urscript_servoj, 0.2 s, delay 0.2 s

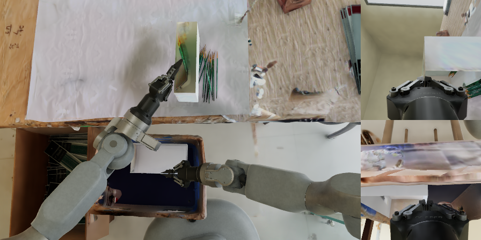R joints -36 62 -67 64 -146 -15 11, 333 54 -186, 20 80 -57, -97 24 1, 2. L joints 35 -61 38 -74 43 -2 -22, 602 -96 143, 65 -76 4, -2 -7 -100, 2. Camera 300 -71 858, 20 2 -98, -23 -97 -6
servoj([-0.6263, 1.0817, -1.1693, 1.1163, -2.5516, -0.2541, 0.1851]) # right
rq_move(250) # right
servoj([0.6088, -1.0734, 0.6611, -1.2993, 0.7463, -0.0401, -0.3884]) # left
rq_move(249) # left

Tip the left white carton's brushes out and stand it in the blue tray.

servoj([-0.6069, 1.0841, -1.2036, 1.1161, -2.5285, -0.2632, 0.1713]) # right
rq_move(255) # right
servoj([0.6927, -1.1411, 0.5431, -1.1030, 0.5327, -0.3416, -0.5713]) # left
rq_move(254) # left
